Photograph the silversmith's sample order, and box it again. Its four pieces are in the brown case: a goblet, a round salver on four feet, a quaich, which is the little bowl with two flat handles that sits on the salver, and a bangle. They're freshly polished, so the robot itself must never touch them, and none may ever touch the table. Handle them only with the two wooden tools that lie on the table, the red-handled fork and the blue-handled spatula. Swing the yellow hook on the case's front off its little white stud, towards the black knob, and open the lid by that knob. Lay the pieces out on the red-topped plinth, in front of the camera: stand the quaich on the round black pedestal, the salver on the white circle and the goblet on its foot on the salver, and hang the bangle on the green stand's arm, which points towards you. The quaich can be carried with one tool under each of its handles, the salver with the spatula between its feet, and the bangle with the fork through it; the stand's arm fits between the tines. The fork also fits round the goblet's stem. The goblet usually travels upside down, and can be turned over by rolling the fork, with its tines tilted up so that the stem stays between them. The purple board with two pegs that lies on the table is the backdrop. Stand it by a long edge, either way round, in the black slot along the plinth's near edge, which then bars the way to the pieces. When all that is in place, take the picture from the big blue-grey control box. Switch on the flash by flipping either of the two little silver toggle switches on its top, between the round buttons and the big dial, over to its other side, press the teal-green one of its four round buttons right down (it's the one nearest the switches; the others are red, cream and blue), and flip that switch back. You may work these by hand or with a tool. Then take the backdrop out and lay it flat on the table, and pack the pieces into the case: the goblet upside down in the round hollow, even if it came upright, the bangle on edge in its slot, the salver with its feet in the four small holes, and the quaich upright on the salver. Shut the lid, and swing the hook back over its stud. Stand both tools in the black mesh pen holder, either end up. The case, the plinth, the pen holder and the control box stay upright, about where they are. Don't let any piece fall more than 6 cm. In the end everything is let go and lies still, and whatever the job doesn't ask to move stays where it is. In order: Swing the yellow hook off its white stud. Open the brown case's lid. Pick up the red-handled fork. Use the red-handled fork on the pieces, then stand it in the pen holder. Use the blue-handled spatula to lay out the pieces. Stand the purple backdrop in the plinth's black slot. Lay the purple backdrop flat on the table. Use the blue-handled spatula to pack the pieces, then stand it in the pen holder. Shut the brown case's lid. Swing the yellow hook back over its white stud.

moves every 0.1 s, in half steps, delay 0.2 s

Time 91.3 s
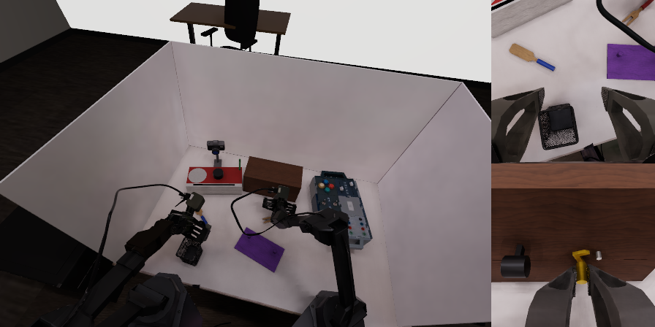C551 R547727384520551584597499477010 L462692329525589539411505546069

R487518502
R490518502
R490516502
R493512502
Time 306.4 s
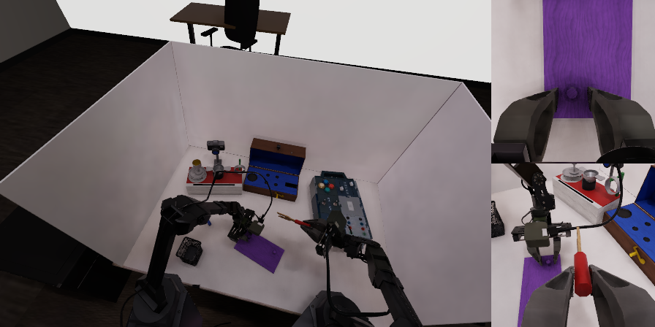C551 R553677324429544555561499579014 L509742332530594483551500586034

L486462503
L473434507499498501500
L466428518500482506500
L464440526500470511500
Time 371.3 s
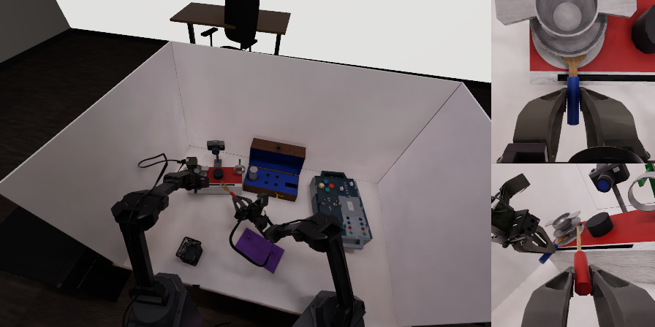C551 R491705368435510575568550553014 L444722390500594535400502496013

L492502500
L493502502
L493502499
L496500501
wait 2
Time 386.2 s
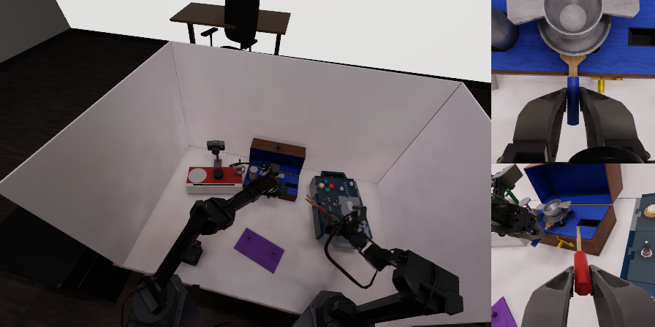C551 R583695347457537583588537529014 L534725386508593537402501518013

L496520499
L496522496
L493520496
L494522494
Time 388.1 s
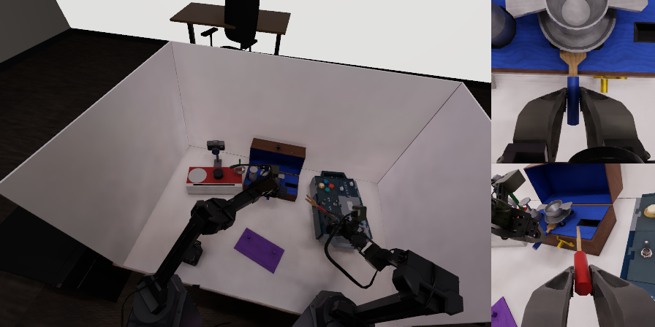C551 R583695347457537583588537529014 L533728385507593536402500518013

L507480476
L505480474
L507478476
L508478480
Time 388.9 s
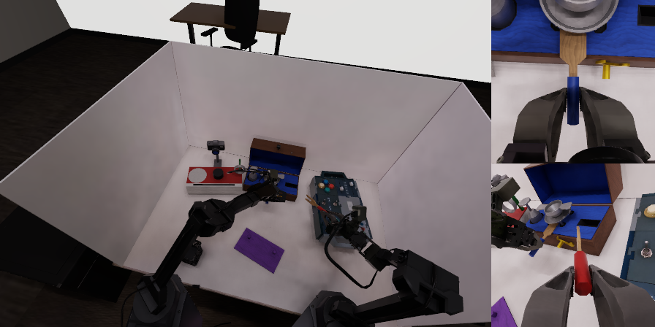C551 R583695347457537583588537529014 L532729380507592538402501517013

L504490484
L505488489
L507488490
L506488491
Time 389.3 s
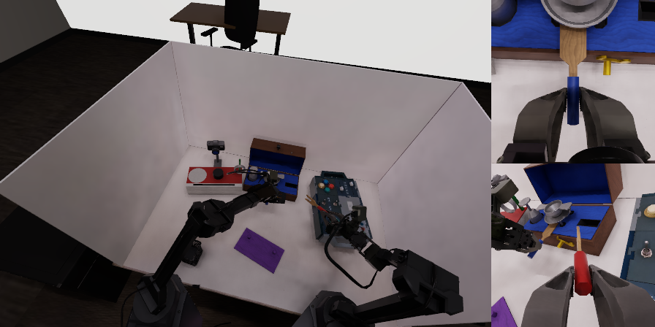C551 R583695347457537583588537529014 L532729379507592538402500518013

L506488491
L507488493
L507490496
L504490501
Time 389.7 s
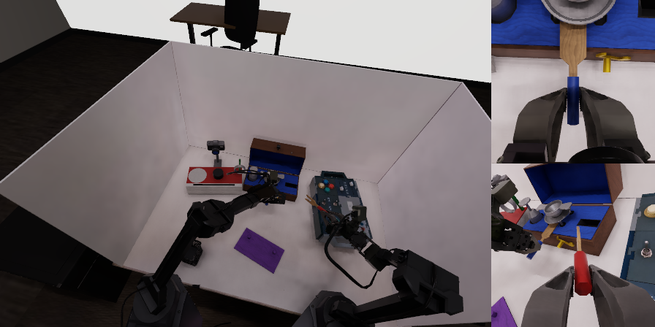C551 R583695347457537583588537529014 L532729378507593537402500518013

L501492504
L500494506
L499496504
L501496504
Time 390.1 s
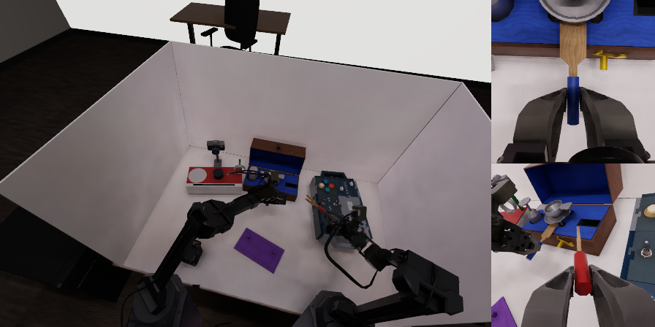C551 R583695347457537583588537529014 L532729378507593537402500518013

L499496504
L500496503
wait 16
L503500489
L502502477
L498504467
L495506459
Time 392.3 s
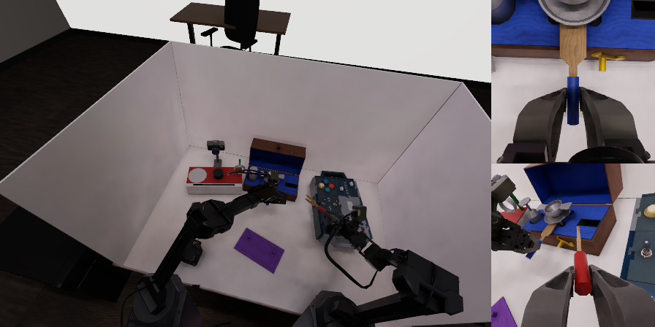C551 R583695347457537583588537529014 L532727377508592538402501518013

L494508458
L492510456
L491508452
L489508448
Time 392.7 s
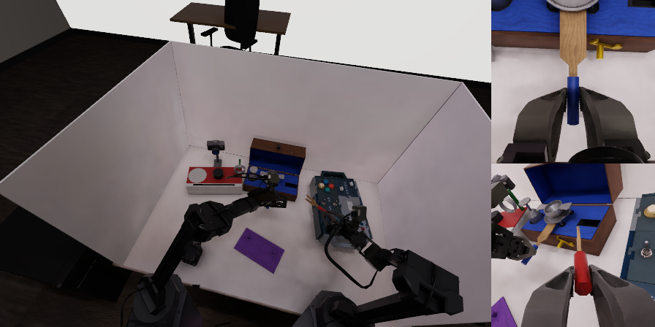C551 R583695347457537583588537529014 L532727372508592538402501518013

L482506441
L476504435
L455490446490506507490
L440482453483510512490
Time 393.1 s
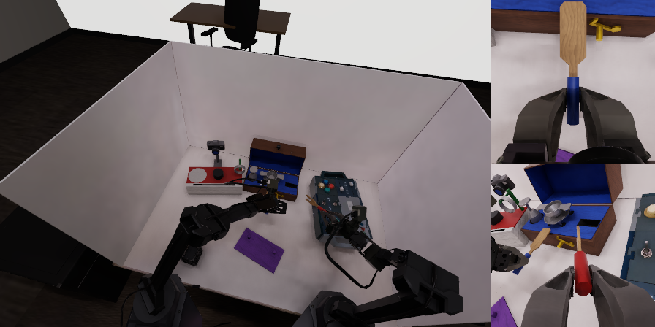C551 R583695347457537583588537529014 L530725363508592538402502518013

L430474463482510513490
L423472467480510512490
L426468467479514510490
L430468469478512509490
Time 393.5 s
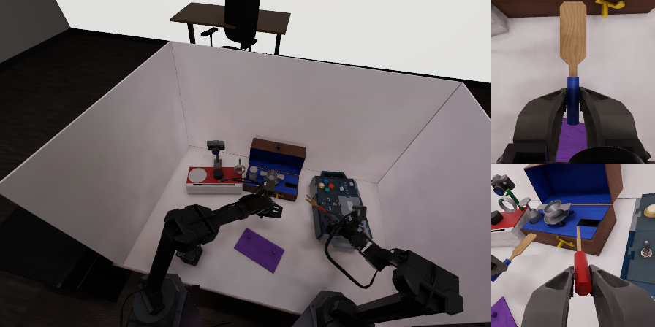C551 R583695347457537583588537529014 L521718356507595530404498526013

R499504496 L432472464478514512490
R496508493497500503490 L429472462476516513490
R493512490 L433474463479518513490
R470508496497506514490 L430478463480520514490
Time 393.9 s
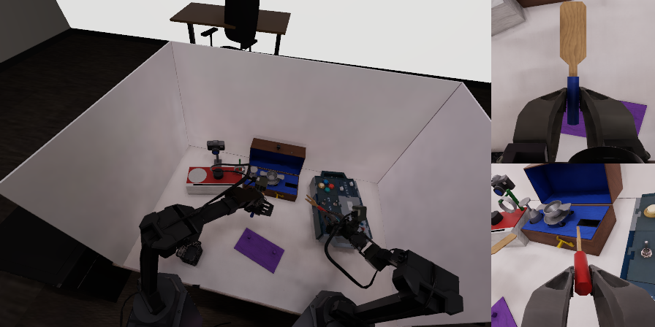C551 R583695347457537583588538529014 L511709352505598520407497538013

R448504499496510524490 L424482460483524517490
R443502501498508523490 L437490467486520514490
R434504502495510528490 L437496464486524517490
R428504505495514534490 L430498463488530521490
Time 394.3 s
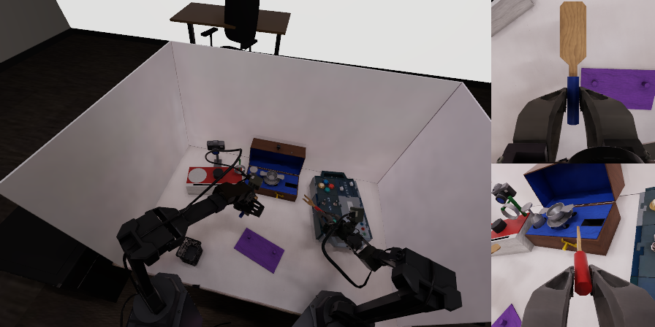C551 R579696347458535584586546524014 L501703347501599513413494550013

R411504506493514535490 L430502463490532521490
R410504507493514533490 L433506469492530520490
R428506503493510524490 L446512475492522517490
R431504505495510523490 L450514477492518517490
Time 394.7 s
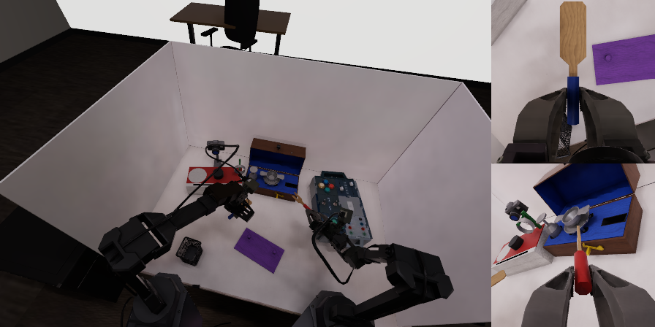C551 R564696349460528587576563514013 L490698341493599511427488568013

R429500512498512523490 L449514475492520517490
R418498513498512523490 L447514474493522518490
R417496514498512523490 L444514474492522520490
R417496517499514521490 L444516474490522521490
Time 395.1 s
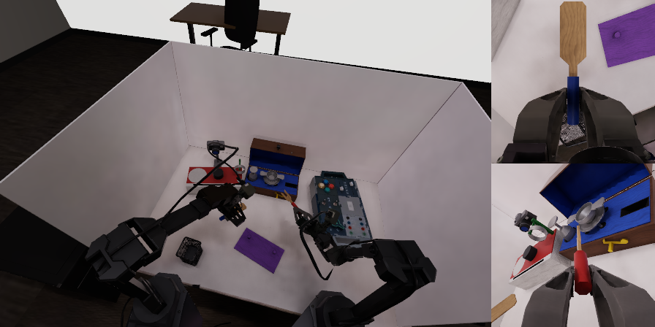C551 R552697351463525589567574507013 L483697338487599511438483577013

R417496514500516520490 L446516473489522520490
R417498514500518523490 L443514473489522520490
R417498514500520523490 L440512473489524520490
R427498512502518521490 L446514473489522520490
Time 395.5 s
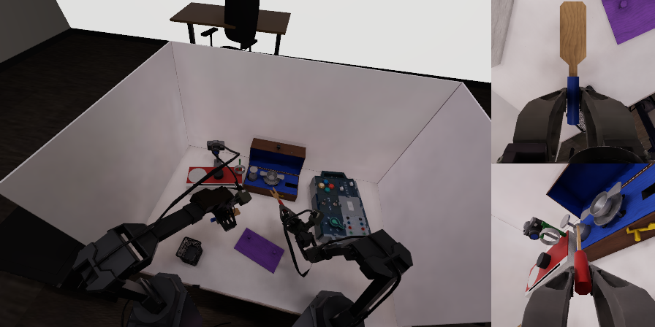C551 R540697353468523592559581500014 L476696335481597512451480585013

R424496513503518523490 L443514473489522520490
R422498517502520524490 L439514468488524521490
R434498514502516521490 L446516473488518519490
R431498514502516524490 L442514471488520521490
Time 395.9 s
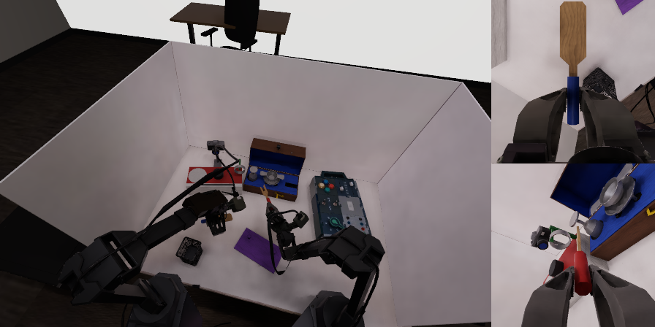C551 R526698357479519596545589492013 L466694331473595514469478593013

R427496521502518527490 L436514468485524524490
R437498517502514521490 L446514473485518521490
R432496518503512523490 L444514471485518521490
R430498527503514528490 L437512470483522523490
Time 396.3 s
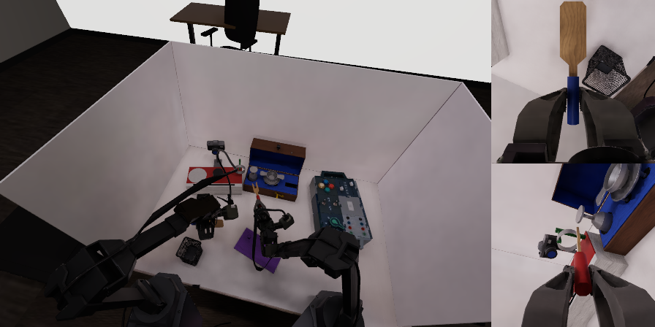C551 R517699359487517598533594488013 L459693328468593515483478596013

R435494524505510524490 L444512471486518520490
R434494528505512527490 L439512468483520523490
R431494536505516532490 L432512464481524526490
R445492525505510524490 L444512471485516521490
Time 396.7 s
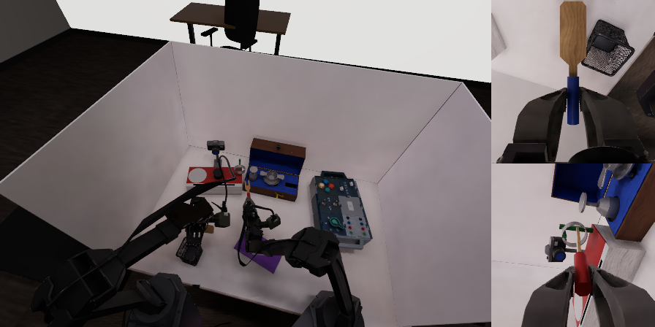C551 R506701365495514599516598487013 L449691325461590517501481598013

R459494525506504514490 L444514471485514521490
R475500529506502508490 L447512471482516522490
R481500531506500506490 L446512470482514522490
R488494527506500506490 L459512477483510517490
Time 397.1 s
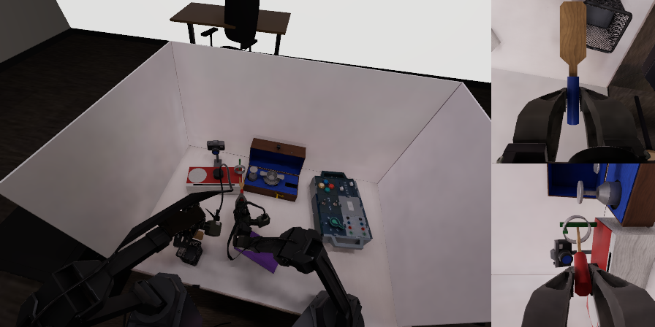C551 R499703369500513599504599487013 L441690322455588519513486598013

R490486519506500503490 L463514478485508516490
R492482509 L466514481486508514490
R490482504 L469514481487508513490
R493482504 L473514482487506513490
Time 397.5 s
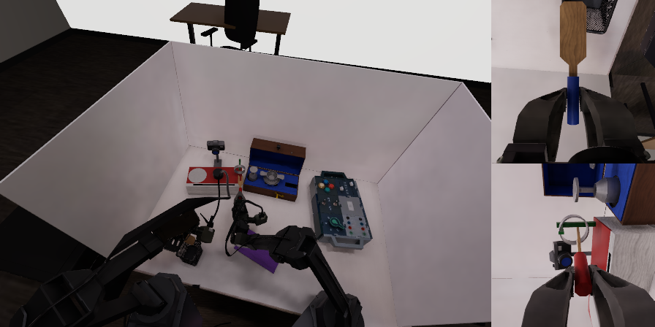C551 R498705372501512599502599488013 L435689319451585520522490597013

R492480503 L474514483487506513490
R493480504 L474516483487506513490
R493482504 L474516483487506510490
R494486503 L476516485487504510490
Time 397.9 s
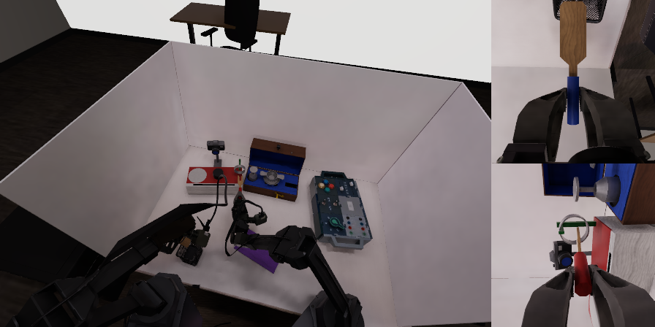C551 R498705372501512599502599488013 L432688318450584522527492596013

R499486501 L483516486487500510490
R499488501 L489518489489498509490
R497490500 L491520489489498509490
R497492500 L493518490489500509490
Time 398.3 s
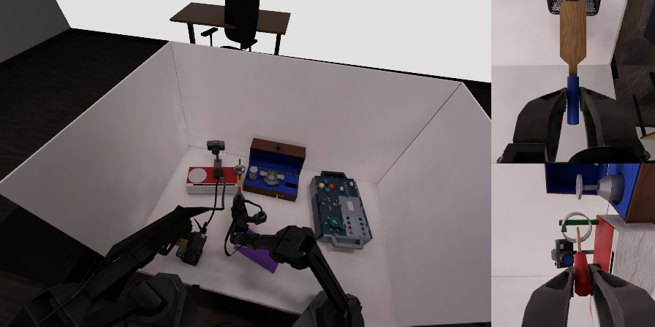C551 R497704373500511599502599489013 L430688317449583522530492595013

R500496500 L493518490487500507490
L494514494492498506490
L497510494494498503490
L499506496
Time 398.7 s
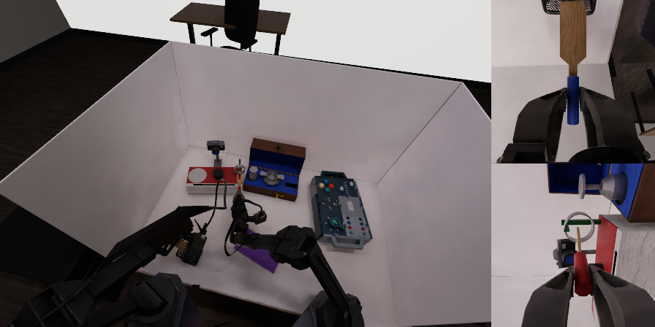C551 R497703373500510599502599490013 L429689316447583520530496595013

L497502497
hold
hold
hold
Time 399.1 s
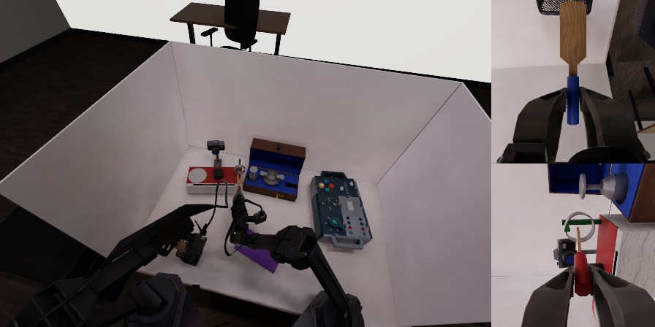C551 R497703373500510599502599490013 L428690316447583518529498596013

hold
R500506500
R501508499
R503512511
R506514525
R508516535
R506522537500500497490
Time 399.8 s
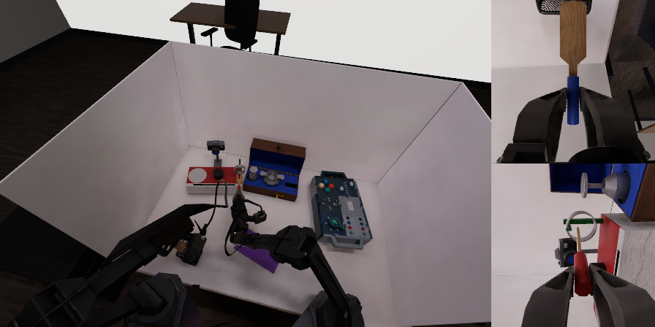C551 R497702373499509600501600491013 L428690316446583518529498596013

R503522523
R502524518
R500522520500500497490
R502524521
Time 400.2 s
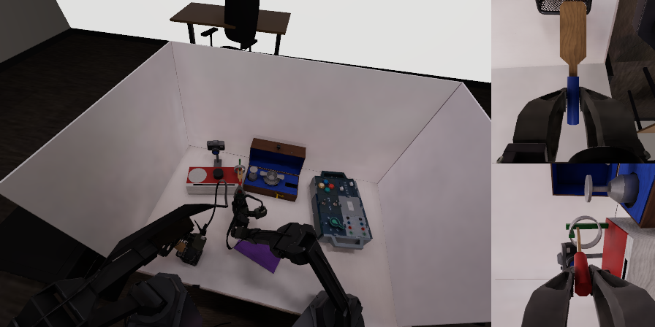C551 R497703379499508600501600492013 L428690316446583518529498596013

R503522514
R502518513
R497516511500500497490
R496514516
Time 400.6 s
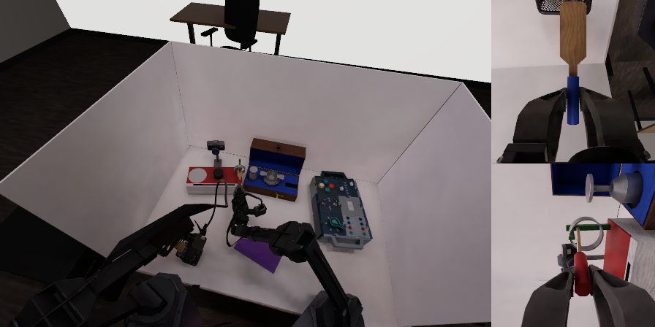C551 R497703382500507600501600493013 L428690316446583518529498596013

R499514516501500499490
R500514511
R501518504
R501518501
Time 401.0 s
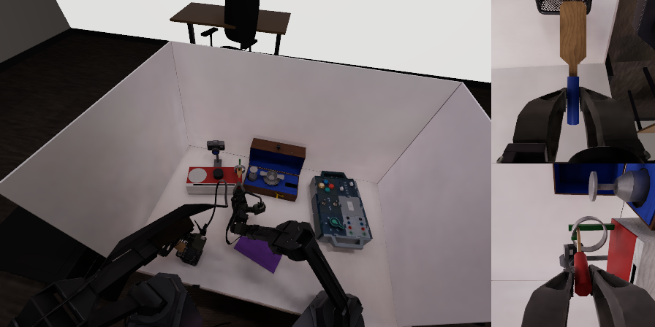C551 R497702384500506600500600494013 L428690316446583518529498596013

R500518500
R500518500
R501518501
R500512500
R501508501
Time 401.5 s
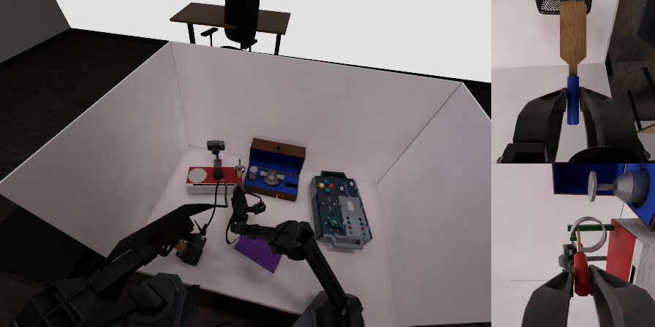C551 R497704384499506600501600494013 L428690316446583518529498596013

R501504501
hold
hold
hold
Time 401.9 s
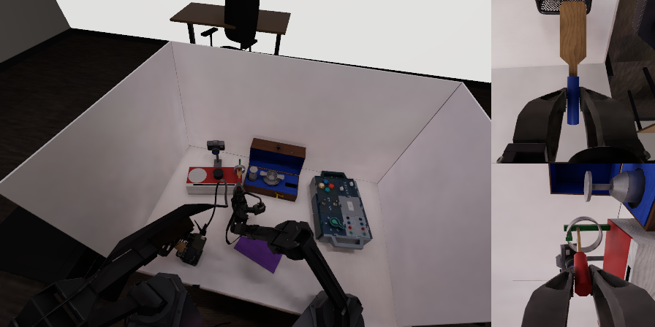C551 R497704384499506600501600494013 L428690316446583518529498596013

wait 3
R499484501501500501490
R499472501503500503490
R496468501503500506490
R496462501503500506490
R497460503504500507490
R497458503506500506490
R499462501504500504490
R499458501504500504490
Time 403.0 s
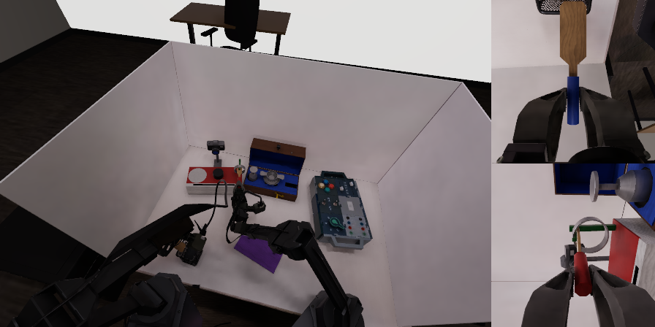C551 R497702385500505600500600495013 L428690316446583518529498596013

R499464501504500504490
R499476499
R500480500
R499482499
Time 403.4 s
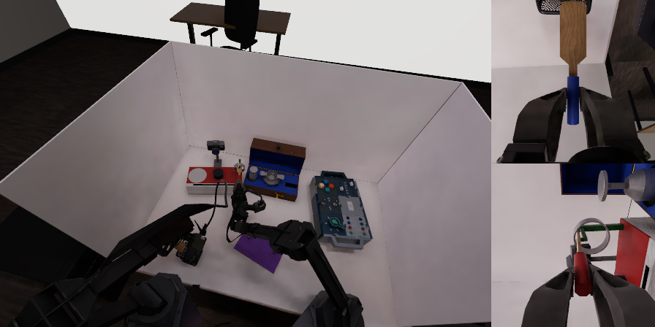C551 R497699385500504600498600496013 L428690316447583518529498596013

R499480499
R500480500
R500482500
R499482499
R499492499
hold
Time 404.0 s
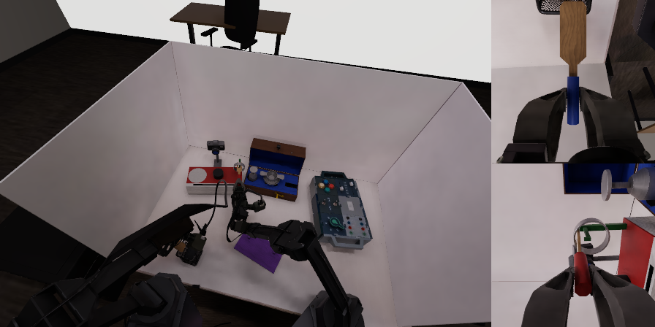C551 R497697385500503600497600497014 L428690316447583518529498596013

hold
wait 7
R503502497499502499490 L510516501501502501490
R504510496 L520534503504504501490
R504504476499500496490 L521544498503506503490
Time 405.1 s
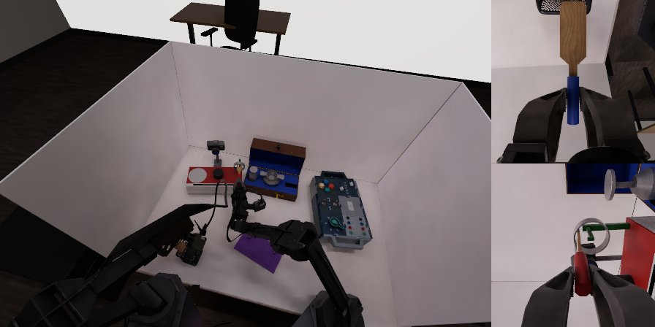C551 R497697385500503600497600497014 L428690316446582518528498596013

R499498458 L518546495501504504490
R495496445501498496490 L513544493500502506490
R492496442501498496490 L511544491499502507490
R505498443501500496490 L511544494499504507490
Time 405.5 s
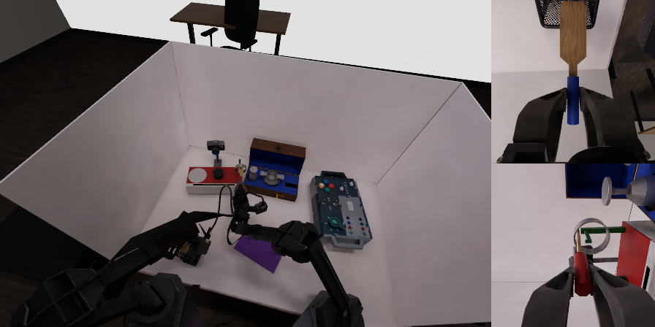C551 R498697380500503600500600497014 L432697316445581520530496595013

R519498446499502496490 L510546493499502507490
R547500462499506499490 L511544491499502507490
R566502475499508501490 L511540491499502507490
R559504488500508500490 L507528493
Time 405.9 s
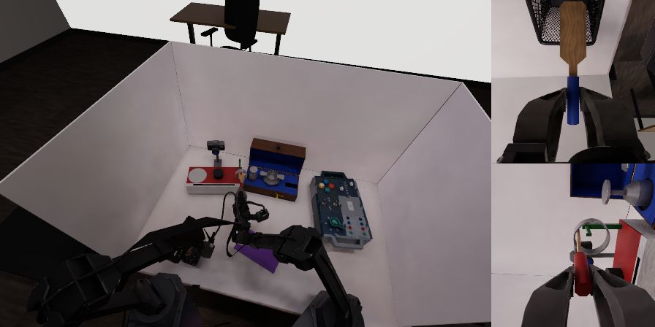C551 R500696372500503600503600497014 L434704315443580521530497595013

R568508490499508499490 L507530493
R576508487499508499490 L507534493500500506490
R559508491499508499490 L504528493
R565508490499508499490 L504528493
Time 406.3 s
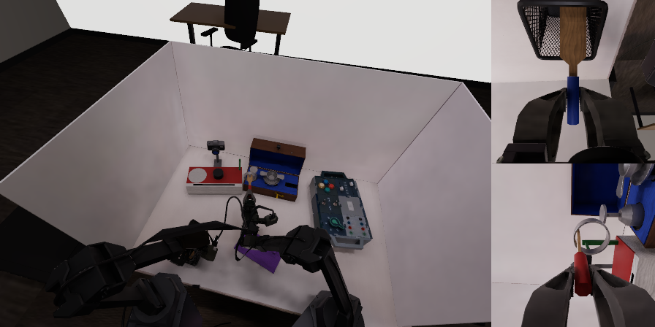C551 R512695368505503600502600497014 L436710314441578521530497595013

R572508486499508499490 L506534491500500506490
R561508489499508499490 L504528493
R563510489499508499490 L504526493500502506490
R573510485499508499490 L503528494500500506490
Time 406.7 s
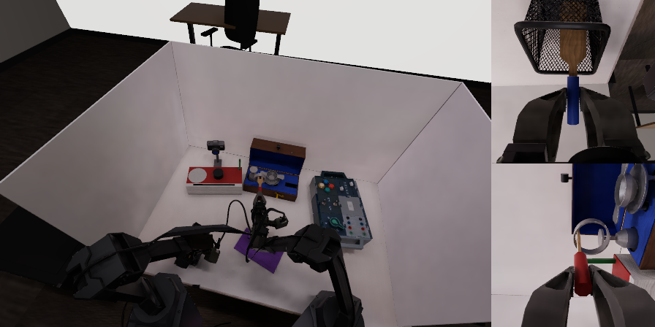C551 R521695366508503600502600497014 L437714314439577521529497596013

R561512489497508497490 L501522493
R566512492497508497490 L500512494
R576514487497508497490 L499504496
R562512491497508497490
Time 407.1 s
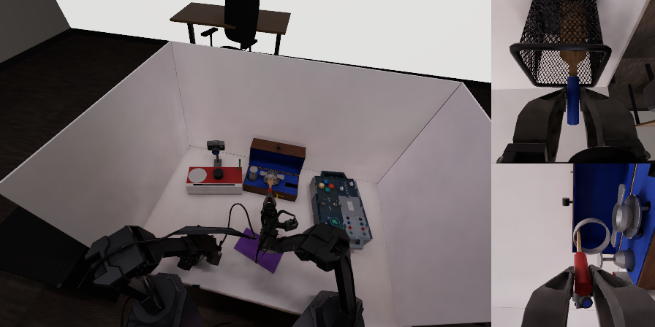C551 R532694364512503599502600497014 L438718313438575521529498596013

R566518498496508499490
R572522500496508499490
R561522500496508499490 L497502497
R558528517497510497490 L497502497
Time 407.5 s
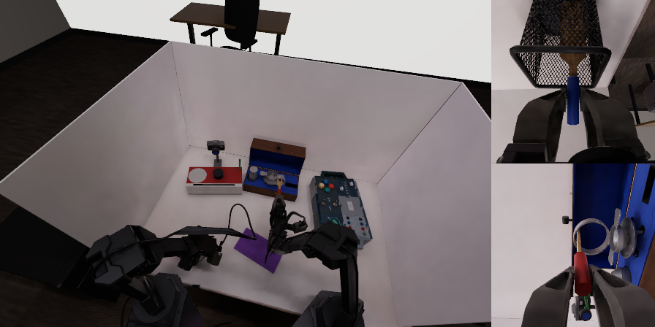C551 R542695364516503599502600497014 L438718313438575521529498596013

R556536529496508499490
R547536526494506497490
R544538529496508499490
R534538531496506499490
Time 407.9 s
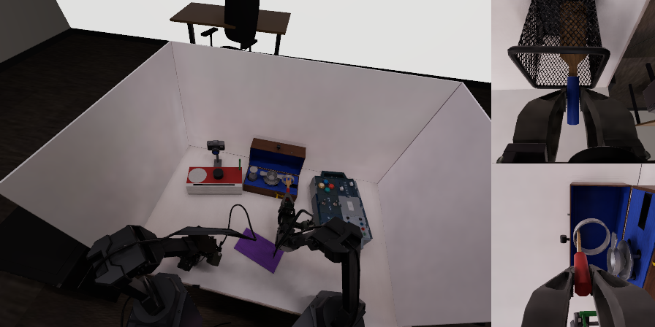C551 R553697367521503598501600496014 L438718313438575521530498595013

R534540531496506499490
R524532521496506499490
R516538512
R506544508
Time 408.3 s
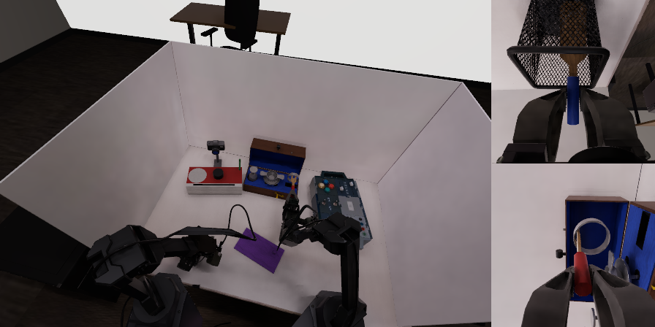C551 R558699372524503597501600497014 L438718313438575521530498595013

R506544506499502499490
R509540506
R507536504
R506536503
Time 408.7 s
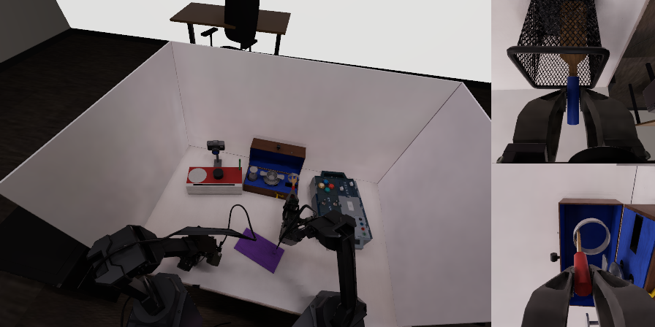C551 R558703373524503597502600497014 L438718313437575521530498595013

R503536503497500500490
R500538503
R501532501
R504528501
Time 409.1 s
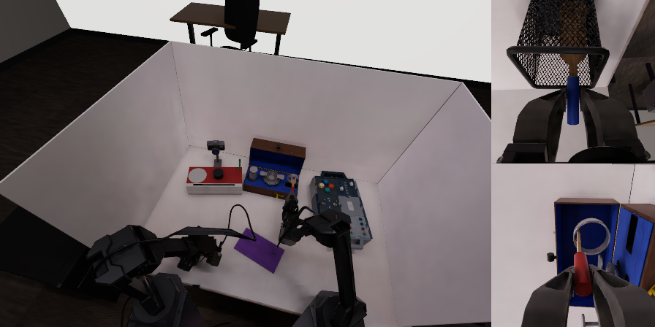C551 R557705374523502597501600498014 L438718313437575521530498595013

R506524500
R504522499
R506522500
R506522500
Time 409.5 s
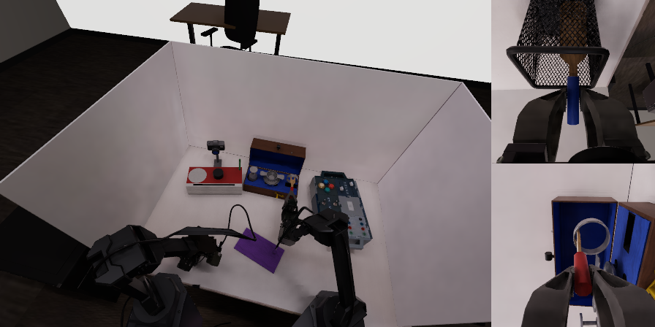C551 R557706374523502597501600498014 L438718313437575521530498595013

R507516498
R507510498
R503504500
hold
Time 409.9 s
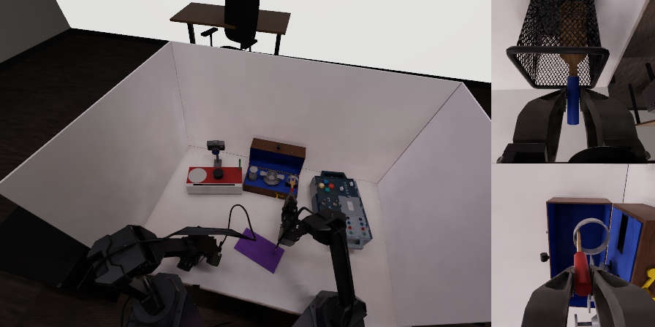C551 R558708374523503597502600496014 L438718313437575521530498595013

hold
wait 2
R499502501501500501490 L500500500500500500514
R499506504 L500500500500500500513
R500508503 L501498501500500500509
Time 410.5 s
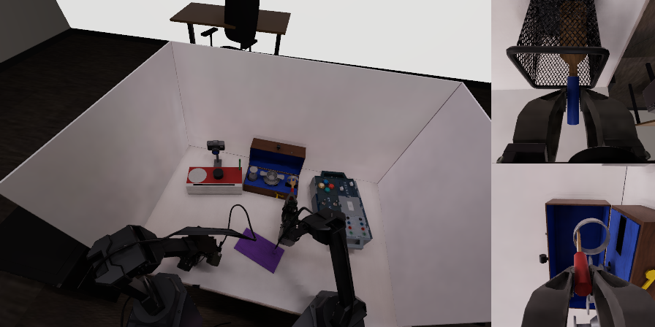C551 R558709374524503597501600496014 L438718313437575521530498595014

R501510501 L503496503501500499500
R503514500 L518472495501500501500
R501516499 L535450487
R504510499 L545434491501494499500
